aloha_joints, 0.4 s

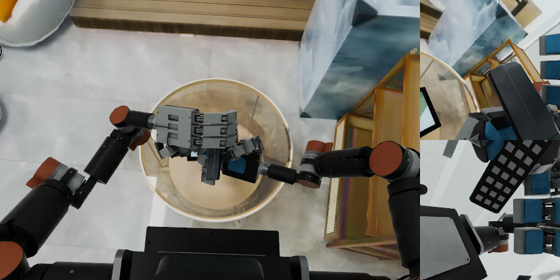R joints -11 88 120 70 -84 -49 137, 354 -4 335, -56 45 70, 10 -80 59, 23, tips -99 -61 139, -101 -115 137, -62 -109 119, -38 -126 116. L joints -140 -95 -57 44 -135 -83 -49, 422 4 342, 42 -58 -70, 13 -72 68, 69, tips -99 57 140, -116 142 143, -87 155 141, -57 167 137. Camera 57 -5 1236, 37 2 -93, 3 -100 -1
[-2.448, -1.656, -0.993, 0.770, -2.361, -1.453, -0.864, 0.48, -0.099, 0.057, 0.140, -0.116, 0.142, 0.143, -0.087, 0.155, 0.141, -0.057, 0.167, 0.137, -0.190, 1.528, 2.095, 1.222, -1.460, -0.850, 2.383, 0.16, -0.099, -0.061, 0.139, -0.101, -0.115, 0.137, -0.062, -0.109, 0.119, -0.038, -0.126, 0.116]

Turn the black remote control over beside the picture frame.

[-2.457, -1.659, -0.996, 0.760, -2.360, -1.450, -0.863, 0.45, -0.100, 0.056, 0.141, -0.115, 0.140, 0.143, -0.086, 0.154, 0.141, -0.056, 0.166, 0.137, -0.190, 1.527, 2.097, 1.221, -1.460, -0.853, 2.386, 0.15, -0.098, -0.061, 0.139, -0.101, -0.114, 0.137, -0.062, -0.109, 0.118, -0.038, -0.126, 0.116]
